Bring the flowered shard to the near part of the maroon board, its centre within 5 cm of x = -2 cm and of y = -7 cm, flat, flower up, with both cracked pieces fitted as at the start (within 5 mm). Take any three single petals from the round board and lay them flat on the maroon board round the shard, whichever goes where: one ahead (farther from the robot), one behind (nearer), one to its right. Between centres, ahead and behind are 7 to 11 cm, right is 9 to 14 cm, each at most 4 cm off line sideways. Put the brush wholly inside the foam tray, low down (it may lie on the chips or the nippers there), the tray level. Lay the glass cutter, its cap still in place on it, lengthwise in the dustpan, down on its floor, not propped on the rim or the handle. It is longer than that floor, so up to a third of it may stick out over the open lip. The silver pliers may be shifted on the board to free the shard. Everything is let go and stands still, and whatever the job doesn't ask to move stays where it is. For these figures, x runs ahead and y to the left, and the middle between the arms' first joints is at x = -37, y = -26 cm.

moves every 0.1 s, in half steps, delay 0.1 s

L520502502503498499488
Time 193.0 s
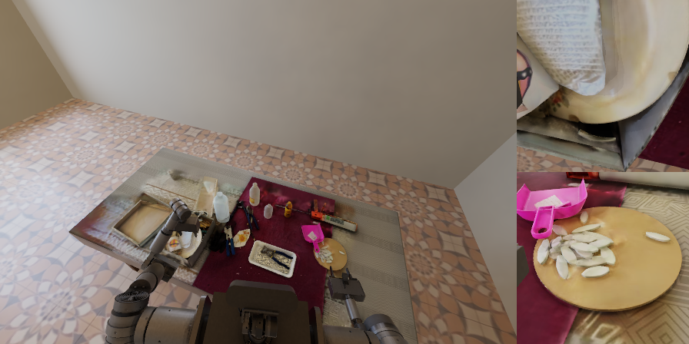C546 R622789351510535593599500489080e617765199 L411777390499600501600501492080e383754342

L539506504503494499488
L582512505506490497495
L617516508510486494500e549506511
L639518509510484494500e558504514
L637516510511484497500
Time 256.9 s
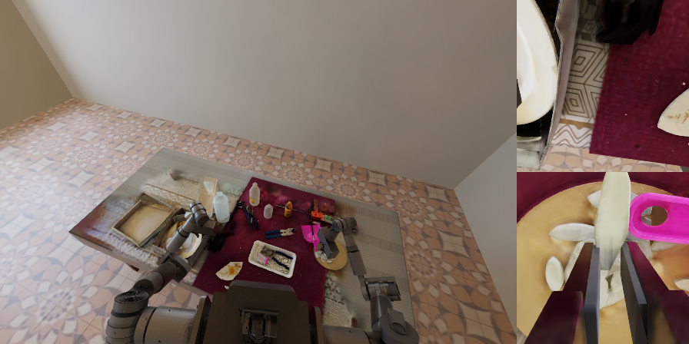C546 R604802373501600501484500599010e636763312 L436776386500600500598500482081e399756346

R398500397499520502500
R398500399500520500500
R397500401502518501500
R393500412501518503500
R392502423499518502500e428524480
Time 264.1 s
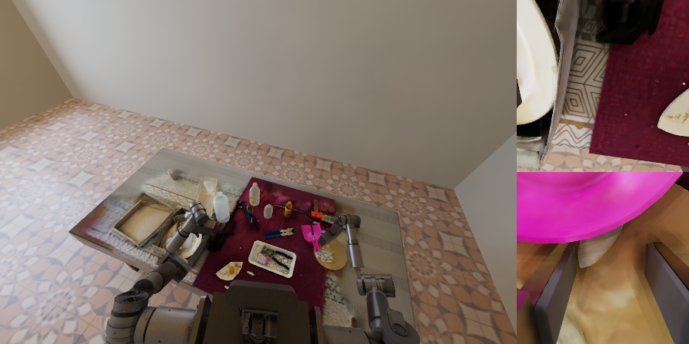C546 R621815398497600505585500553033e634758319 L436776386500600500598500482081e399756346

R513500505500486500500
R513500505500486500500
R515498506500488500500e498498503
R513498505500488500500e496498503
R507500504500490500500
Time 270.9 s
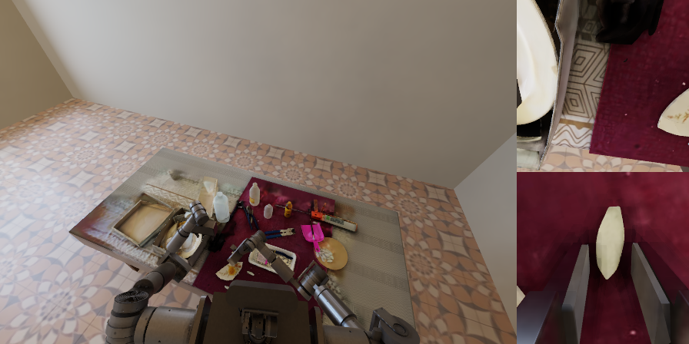C546 R477815380470592526562498578023e565757316 L436776386500600500598500482081e399756346

R500500500500500500500
R500500500
R497500496
hold
hold
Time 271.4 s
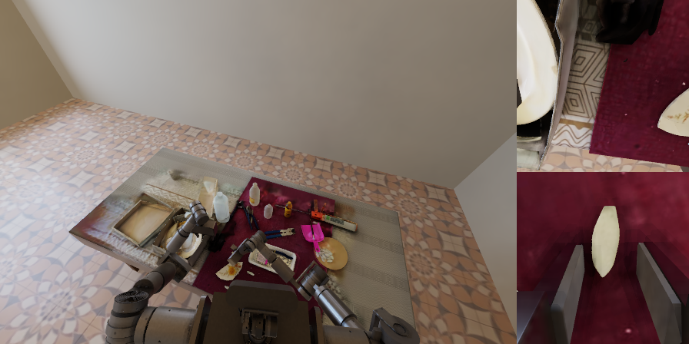C546 R477815380470592527562498579025e565757316 L436776386500600500598500482081e399756346

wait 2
R508482498
R514462496
R543448490497500501540
R572442483497502501540
R608452480500504500536
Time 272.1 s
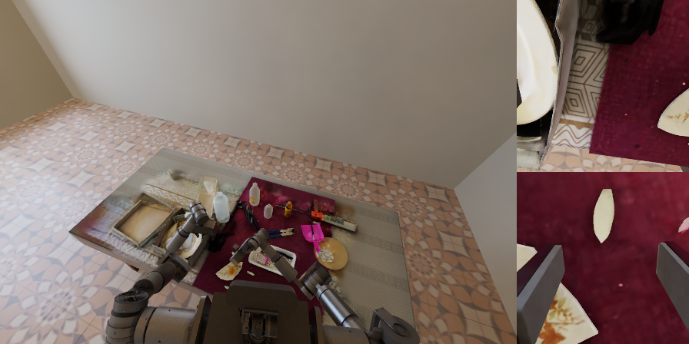C546 R483806377470592525562499579055e571758317 L436776386500600500598500482081e399756346

R630462472501502498515e609536506
R643466470499502497500e614532505
R645464474499502497500
R642464472498504499500
R642464472
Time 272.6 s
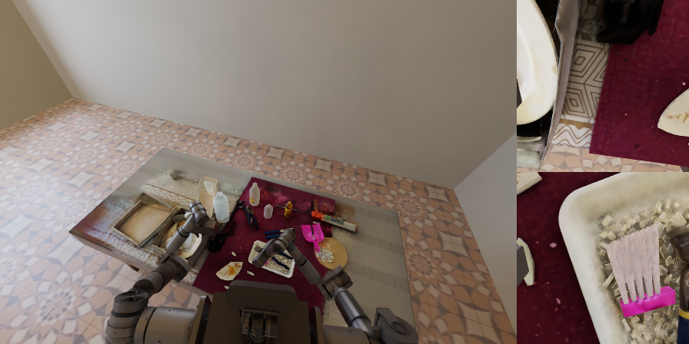C546 R515795368471593524563500578081e595766317 L436776386500600500598500482081e399756346

R640464471499504497500
R640462471
R636464471499504497500
R635466472
R598474481
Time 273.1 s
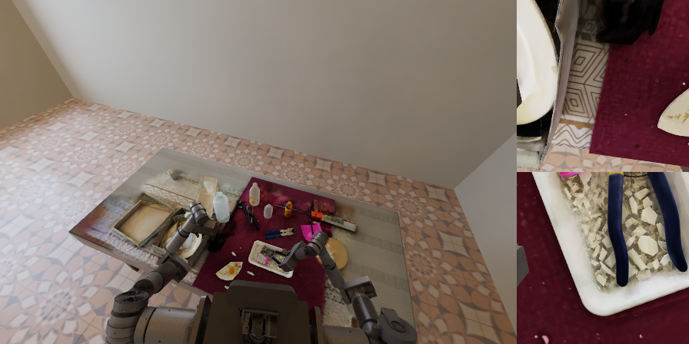C546 R553783358473594522564500577081e618768313 L436776386500600500598500482081e399756346

R565484491498504499500e535500487
R530492496e510500494
R507498499
hold
hold
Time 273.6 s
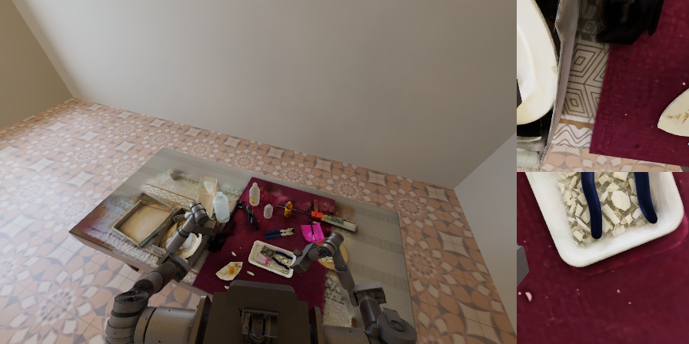C546 R562781357474594522566501575081e625768311 L436776386500600500598500482081e399756346

hold
hold
hold
hold
hold
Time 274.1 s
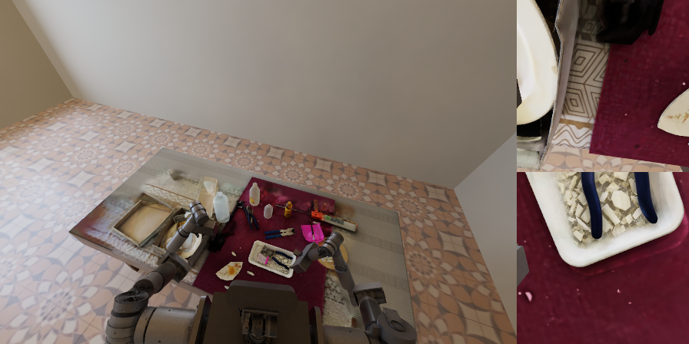C546 R562781357474594522566501575081e625768311 L436776386500600500598500482081e399756346

hold
hold
hold
hold
hold
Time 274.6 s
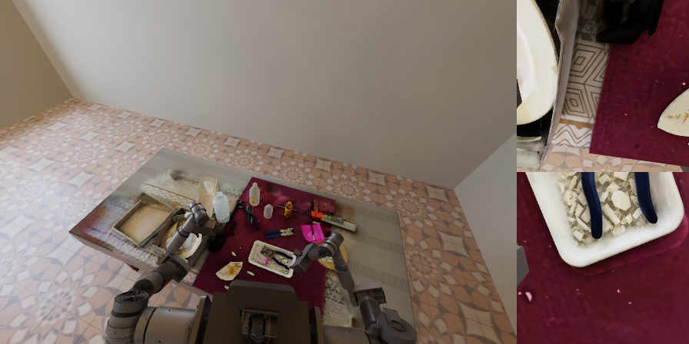C546 R562781357474594522566501575081e625768311 L436776386500600500598500482081e399756346

done
